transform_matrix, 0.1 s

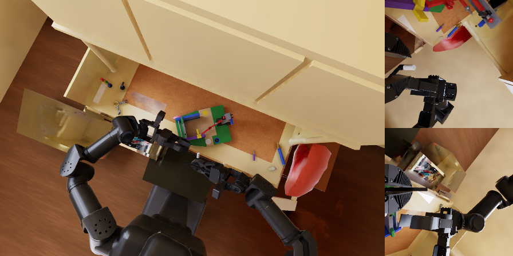R 357 9 186, -2 93 -38, 79 25 56, 6. L 418 73 193, -1 -100 -5, -60 -3 80, 30. Camera 413 46 1126, 11 4 -99, 38 -93 0
right matrix: -0.612 0.790 -0.020 0.357 0.287 0.246 0.926 0.009 0.737 0.561 -0.377 0.186; gripper: 0.006
left matrix: 0.803 -0.596 -0.006 0.418 -0.032 -0.034 -0.999 0.073 0.595 0.802 -0.046 0.193; gripper: 0.030

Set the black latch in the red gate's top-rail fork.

right gripper: 0.000
left matrix: 0.806 -0.591 -0.008 0.417 -0.028 -0.026 -0.999 0.069 0.591 0.806 -0.038 0.192; gripper: 0.031
